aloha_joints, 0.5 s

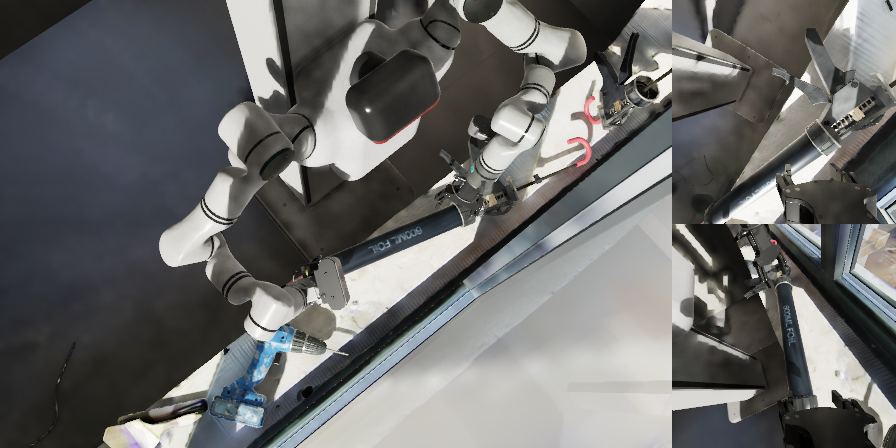R joints 3 90 -81 -104 -104 -109 129, 182 -244 125, -9 46 -89, 90 -35 -27, 64. L joints -33 -98 118 115 124 92 -8, 233 80 110, 3 -30 -95, 85 50 -13, 64. Camera 373 -369 1495, -19 15 -97, 62 78 0
[-0.571, -1.712, 2.064, 2.002, 2.159, 1.609, -0.134, 1.00, 0.058, 1.572, -1.408, -1.817, -1.811, -1.906, 2.251, 1.00]

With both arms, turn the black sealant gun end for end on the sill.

[-0.620, -1.713, 2.315, 2.079, 2.262, 1.392, 0.406, 1.00, 0.159, 1.597, -1.587, -1.784, -1.862, -1.871, 2.291, 1.00]
